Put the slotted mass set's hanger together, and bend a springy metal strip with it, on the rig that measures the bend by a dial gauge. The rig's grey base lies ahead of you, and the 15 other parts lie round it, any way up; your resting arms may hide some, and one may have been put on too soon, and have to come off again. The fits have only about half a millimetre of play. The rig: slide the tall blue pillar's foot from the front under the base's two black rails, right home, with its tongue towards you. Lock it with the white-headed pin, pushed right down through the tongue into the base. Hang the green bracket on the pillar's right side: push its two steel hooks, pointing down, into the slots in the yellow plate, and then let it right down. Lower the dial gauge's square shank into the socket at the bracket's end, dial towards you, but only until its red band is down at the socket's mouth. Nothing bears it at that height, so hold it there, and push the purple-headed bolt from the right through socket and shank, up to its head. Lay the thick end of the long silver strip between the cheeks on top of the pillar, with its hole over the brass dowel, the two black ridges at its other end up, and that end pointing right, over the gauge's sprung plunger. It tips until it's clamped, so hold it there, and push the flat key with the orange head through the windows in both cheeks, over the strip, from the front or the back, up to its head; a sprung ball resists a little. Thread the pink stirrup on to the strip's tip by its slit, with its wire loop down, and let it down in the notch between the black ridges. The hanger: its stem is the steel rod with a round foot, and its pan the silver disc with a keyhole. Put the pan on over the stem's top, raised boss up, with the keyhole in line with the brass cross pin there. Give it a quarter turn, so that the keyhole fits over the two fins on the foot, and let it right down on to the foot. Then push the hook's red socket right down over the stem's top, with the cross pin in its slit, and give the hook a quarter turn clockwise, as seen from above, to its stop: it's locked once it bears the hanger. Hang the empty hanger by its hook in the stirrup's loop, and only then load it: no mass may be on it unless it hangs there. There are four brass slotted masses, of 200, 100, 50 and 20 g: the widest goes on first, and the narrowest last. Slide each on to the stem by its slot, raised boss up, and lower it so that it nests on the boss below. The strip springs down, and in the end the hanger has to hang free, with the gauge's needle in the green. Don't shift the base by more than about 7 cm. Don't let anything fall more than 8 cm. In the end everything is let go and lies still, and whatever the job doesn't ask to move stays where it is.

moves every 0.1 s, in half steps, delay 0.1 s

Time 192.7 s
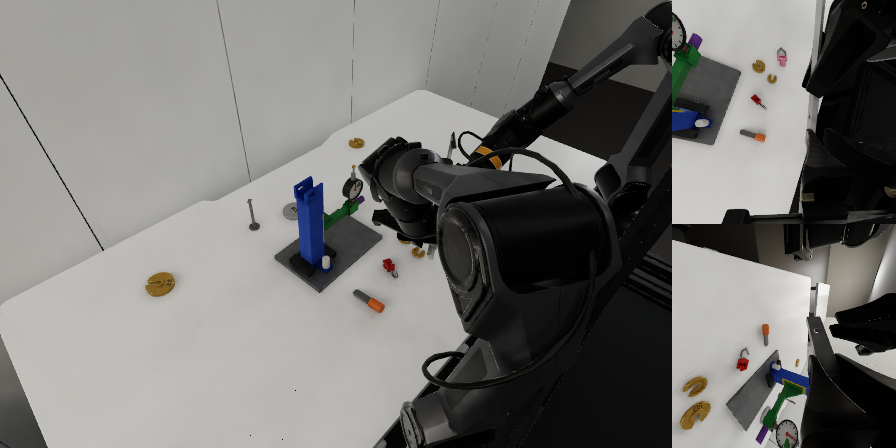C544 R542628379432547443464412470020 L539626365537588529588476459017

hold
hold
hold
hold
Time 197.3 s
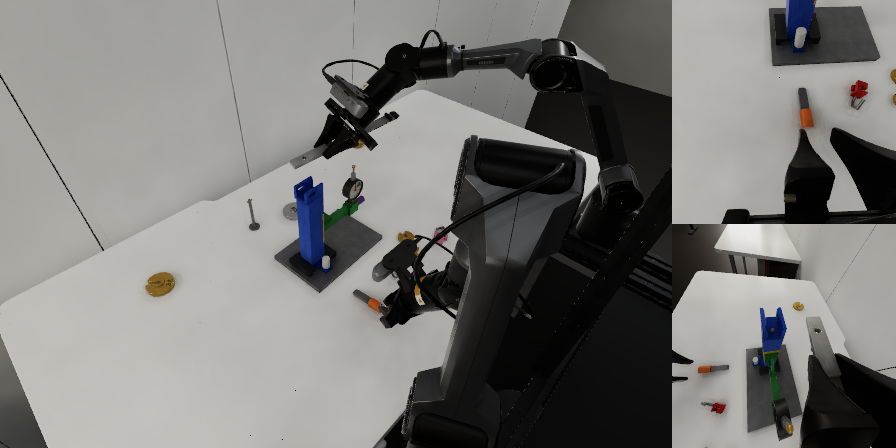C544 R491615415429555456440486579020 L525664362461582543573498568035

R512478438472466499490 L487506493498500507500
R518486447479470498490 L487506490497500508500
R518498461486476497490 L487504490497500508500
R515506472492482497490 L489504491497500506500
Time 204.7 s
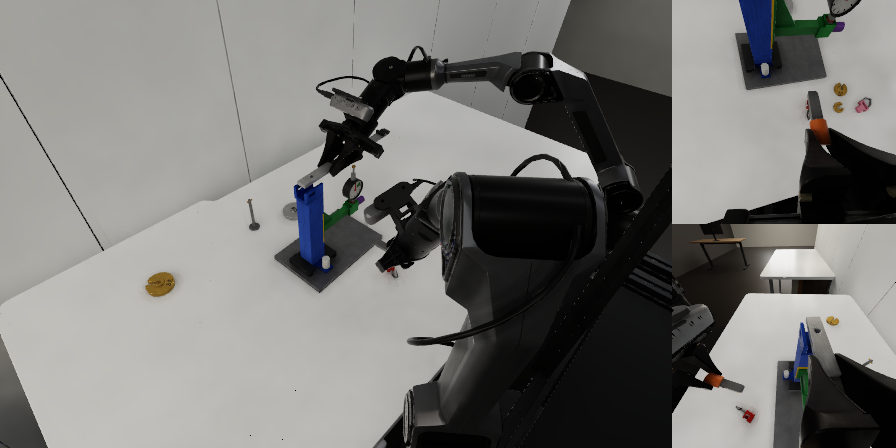C544 R494617404442548434425500566020 L524640374477587544579490560019

L404418510519474537490
L406414510522474537490
L423428513519480529490
L440446513514486520490
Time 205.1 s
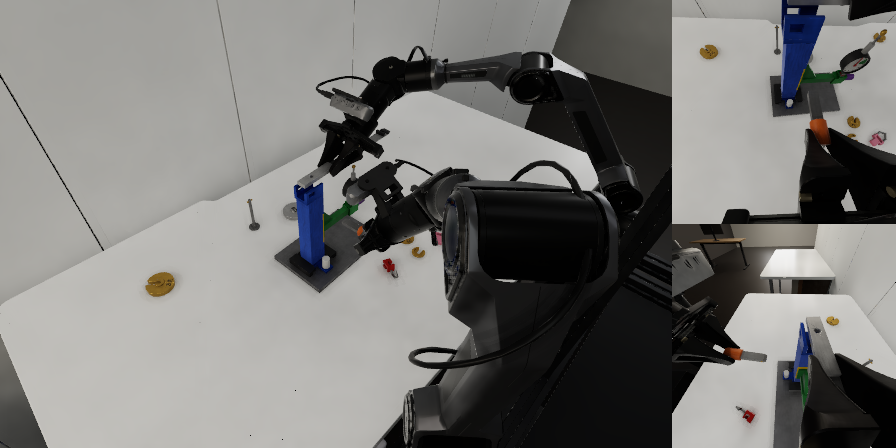C544 R494617404442548434425500566020 L510630376457576548573498569019

L456460512508490514490
L467468509507494510490
L473476509505496509490
L476484509503498506490
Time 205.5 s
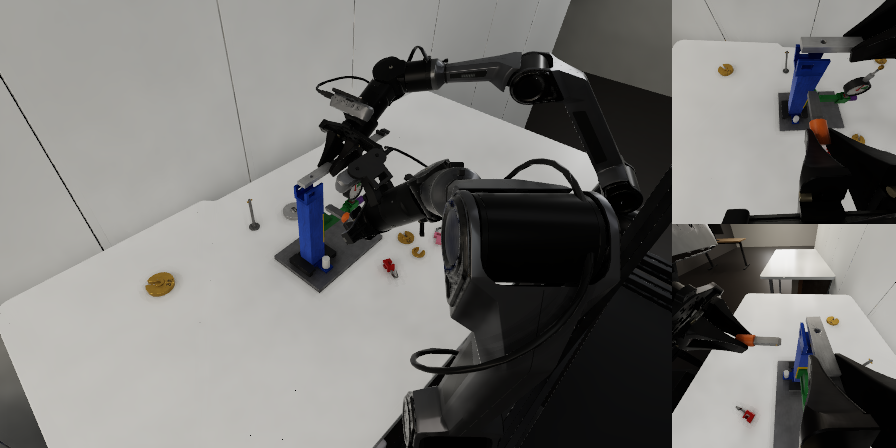C544 R494617404442548434425500566020 L505626378452572549570499571019

L479488512
L483492511
L486492511
L487492512
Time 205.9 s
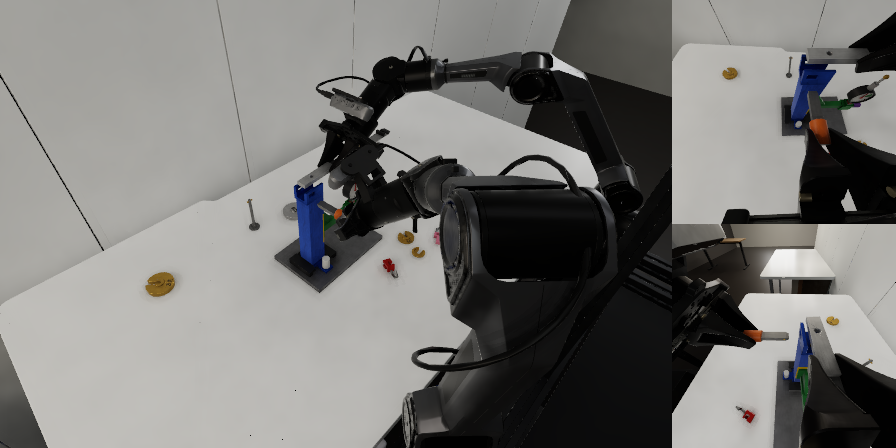C544 R494617404442548434425500566020 L503625379450572549569499572019

L490492510
L493494507
L496494504
L497494503
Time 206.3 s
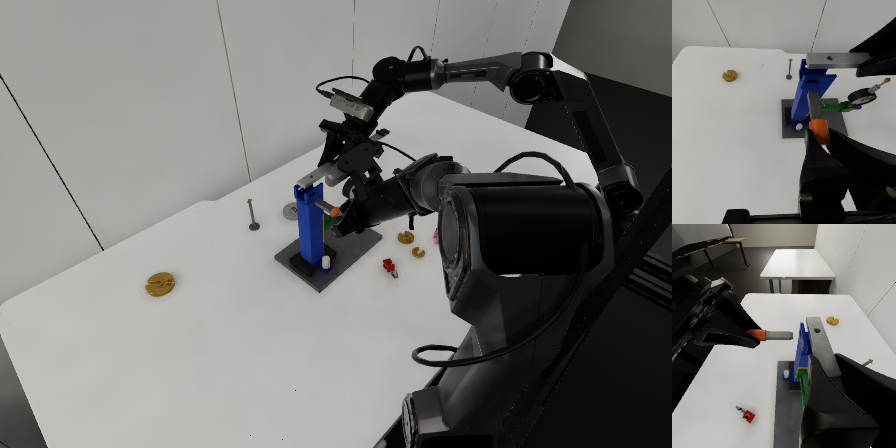C544 R494617404442548434425500566020 L502625380450572549569499572019

L497494503
L497494503
L499496501
L499496501
hold
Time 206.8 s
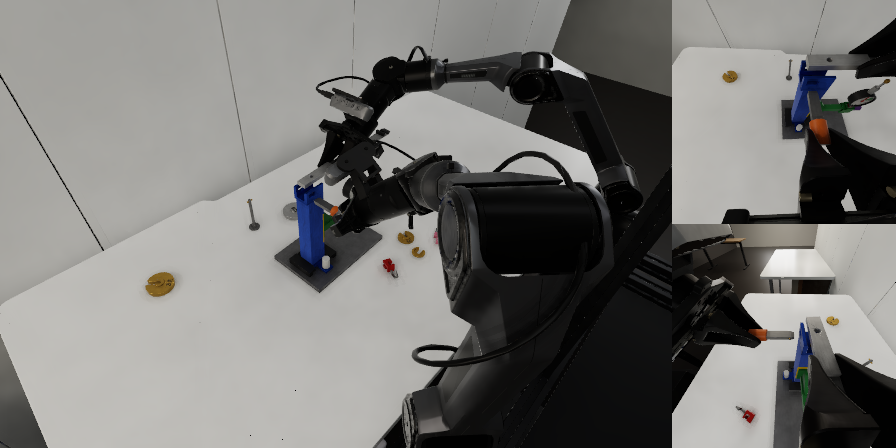C544 R494617404442548434425500566020 L501625381450571549570499572019

R499502499 L499496501501498504490
R499504499 L497494503500498506490
R499506499 L497496503
R497508500
R499510501
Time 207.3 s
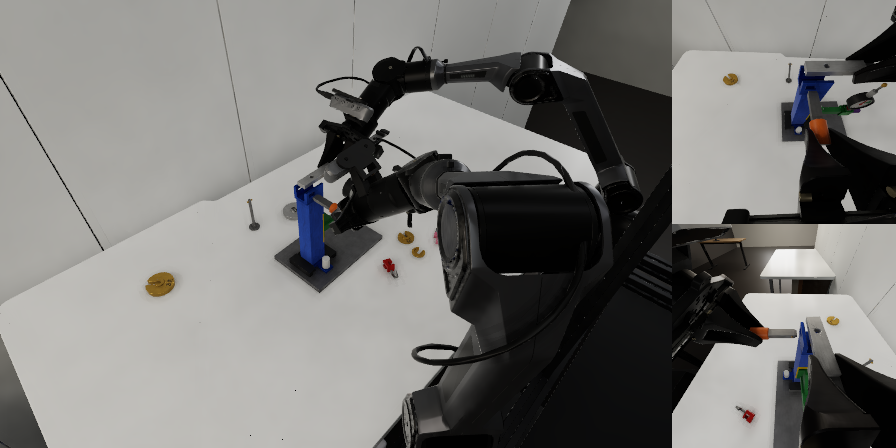C544 R494618404442548434425500566020 L501624381449570550570500572019

R499510501
R499510501
R499512501
R499516501
